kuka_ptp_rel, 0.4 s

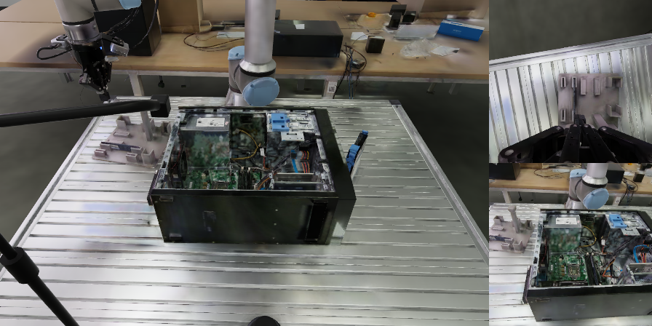R joints 19 -91 108 -107 -89 -151, 284 -399 211, -1 0 -100, -99 16 1, 0. Camera 1095 35 688, -75 -2 -67, -3 100 0

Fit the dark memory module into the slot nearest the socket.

PTP_REL {A1 0.04, A2 1.51, A3 3.24, A4 -4.79, A5 -0.01, A6 0.03}
GRIP(21.7)
